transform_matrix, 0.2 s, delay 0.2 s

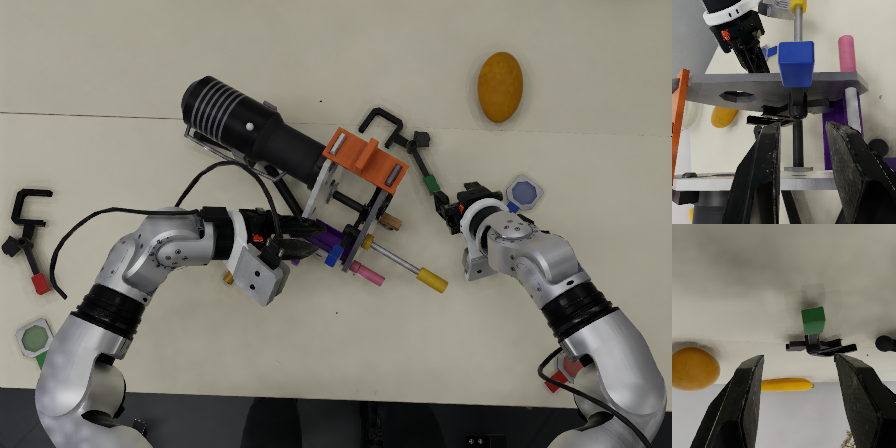R 395 -141 56, 61 23 -76, -31 95 4, 38. L 306 44 137, 13 -86 -49, -59 33 -74, 24. Camera 144 13 840, 25 1 -97, 3 -100 0
right matrix: -0.727 -0.312 0.612 0.395 -0.210 0.949 0.234 -0.141 -0.654 0.042 -0.755 0.056; gripper: 0.038
left matrix: -0.797 -0.590 0.131 0.306 -0.384 0.326 -0.864 0.044 0.467 -0.738 -0.486 0.137; gripper: 0.024

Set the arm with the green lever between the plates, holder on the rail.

right matrix: -0.684 -0.404 0.608 0.401 -0.322 0.915 0.245 -0.127 -0.655 -0.028 -0.755 0.053
left matrix: -0.797 -0.590 0.131 0.306 -0.383 0.326 -0.864 0.044 0.467 -0.738 -0.486 0.137
